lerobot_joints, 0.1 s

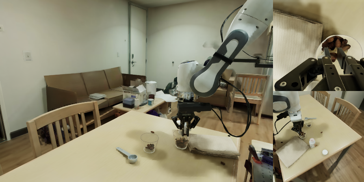R joints 4 2 -2 -149 0 149 59, 426 14 78, -4 0 -100, 83 56 -4, 19. Camera 226 758 471, 53 -81 -24, -84 -55 0
{"j1.pos": 3.5, "j2.pos": 1.9, "j3.pos": -1.6, "j4.pos": -149.5, "j5.pos": 0.3, "j6.pos": 149.1, "j7.pos": 59.0, "grip.pos": 22}

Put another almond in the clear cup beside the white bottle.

{"j1.pos": 3.6, "j2.pos": 3.7, "j3.pos": -1.5, "j4.pos": -148.6, "j5.pos": 0.0, "j6.pos": 152.2, "j7.pos": 59.4, "grip.pos": 0}
